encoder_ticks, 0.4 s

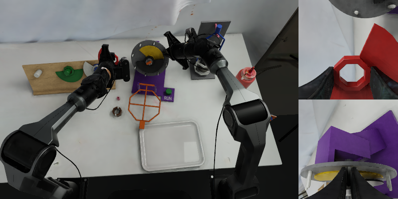R joints 16 121 -102 34 42 39, 525 -85 184, 49 51 -70, -49 -50 -71, 5. L joints -26 102 -69 63 18 13, 475 135 204, 83 -9 -55, -55 2 -83, 42. Camera -5 -8 871, 42 0 -91, -2 -100 -1
2234,3428,882,2439,2528,2491,5,1752,3206,1268,2768,2249,2195,42

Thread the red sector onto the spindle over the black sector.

2235,3430,875,2440,2538,2494,0,1655,3250,1207,2754,2336,2229,30
